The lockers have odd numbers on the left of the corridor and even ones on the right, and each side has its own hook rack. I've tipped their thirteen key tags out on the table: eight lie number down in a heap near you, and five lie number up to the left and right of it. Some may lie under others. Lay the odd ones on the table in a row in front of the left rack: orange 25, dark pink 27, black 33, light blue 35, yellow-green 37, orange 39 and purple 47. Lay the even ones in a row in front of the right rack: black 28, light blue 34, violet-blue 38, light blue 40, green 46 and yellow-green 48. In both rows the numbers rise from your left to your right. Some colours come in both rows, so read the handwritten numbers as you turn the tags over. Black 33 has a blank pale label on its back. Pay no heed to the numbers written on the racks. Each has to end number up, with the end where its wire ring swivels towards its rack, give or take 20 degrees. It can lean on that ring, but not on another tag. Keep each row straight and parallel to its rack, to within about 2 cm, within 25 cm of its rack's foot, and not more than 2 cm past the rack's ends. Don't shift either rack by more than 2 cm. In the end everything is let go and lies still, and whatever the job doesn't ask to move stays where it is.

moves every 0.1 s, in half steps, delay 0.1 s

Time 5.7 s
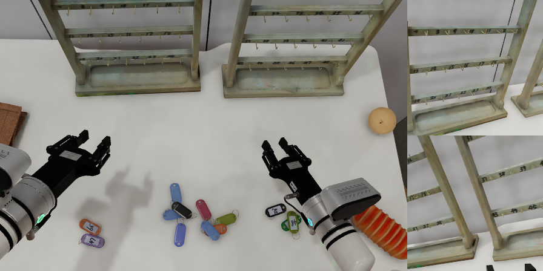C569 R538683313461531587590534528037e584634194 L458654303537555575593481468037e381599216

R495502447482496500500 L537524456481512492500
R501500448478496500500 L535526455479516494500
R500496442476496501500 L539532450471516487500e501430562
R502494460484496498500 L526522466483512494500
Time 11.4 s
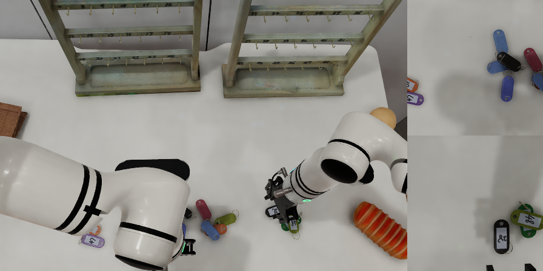C569 R540701283491599497534500406037e588595261 L487679260500600500600500501037e447562269

hold
hold
hold
R502504502
R506508503
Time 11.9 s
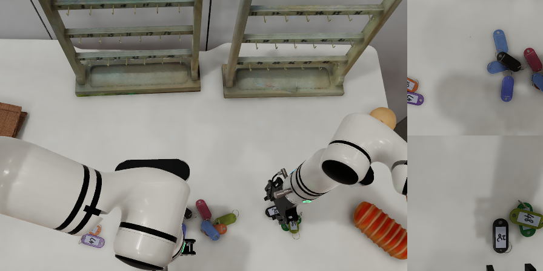C569 R540701283490599497534500406037e589596261 L487679260500600500600500501037e447562269

R510512503
R510514501
R510514501
R510512501
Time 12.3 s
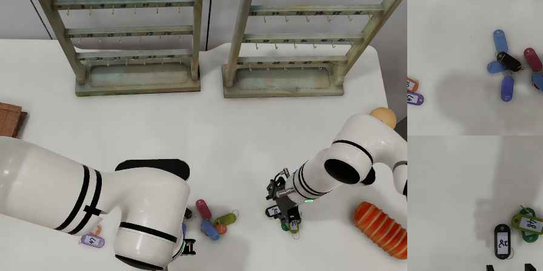C569 R541703284490599497533501406037e589597260 L487679260500600500600500501037e447562269

R510512501
R510514501
R506510501
R504510500
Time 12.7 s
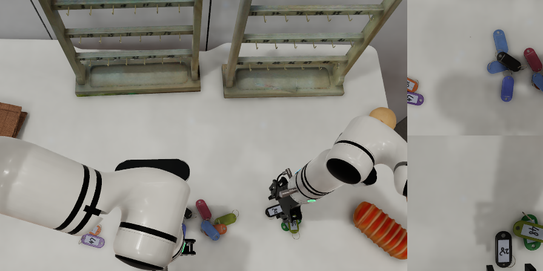C569 R543705284490599497533500406037e589598260 L487679260500600500600500501037e447562269

R506512501
R508514499
R508516499
R506516501
